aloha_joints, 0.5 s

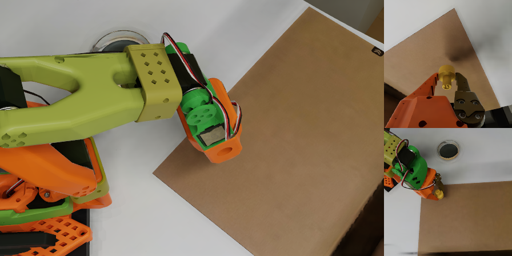R joints -16 -26 49 51 91, 168 53 46, 26 7 -96, -26 97 0, 23. Camera 119 -178 536, 3 45 -89, 100 -8 -1
[-0.278, -0.452, 0.852, 0.889, 1.596, 0.20]

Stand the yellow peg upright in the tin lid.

[-0.781, -0.337, 0.732, 0.901, 1.597, 0.00]
